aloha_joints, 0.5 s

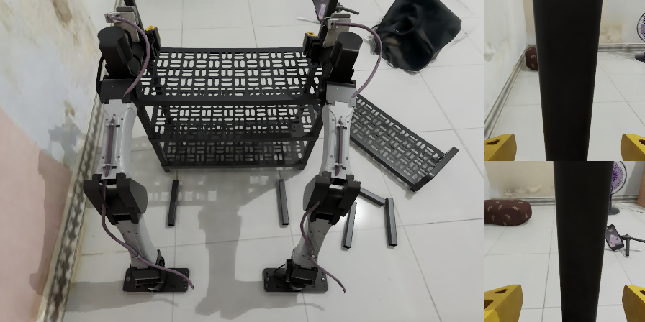R joints -8 114 127 -15 -10 0, 588 -276 460, 100 4 -3, 4 -100 0, 60. L joints 3 113 127 -15 2 -1, 584 244 473, 100 2 -1, 2 -100 1, 62. Camera -117 -35 940, 51 -1 -86, 0 -100 2
[0.057, 1.967, 2.220, -0.266, 0.034, -0.016, 0.66, -0.147, 1.987, 2.218, -0.265, -0.179, -0.006, 0.64]

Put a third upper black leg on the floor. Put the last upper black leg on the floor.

[0.063, 2.019, 2.279, -0.282, 0.043, -0.001, 0.66, -0.146, 2.114, 2.404, -0.328, -0.168, -0.006, 0.65]
